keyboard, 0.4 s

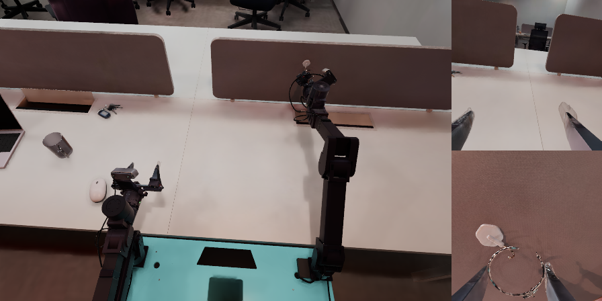R 359 665 851, 7 4 100, 70 70 -8, 54. L -266 697 415, 13 1 99, 98 -14 -13, 88. Camera 877, 1 82 57, 100 -1 0

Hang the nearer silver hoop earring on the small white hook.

R> a6 f9 w23 x5
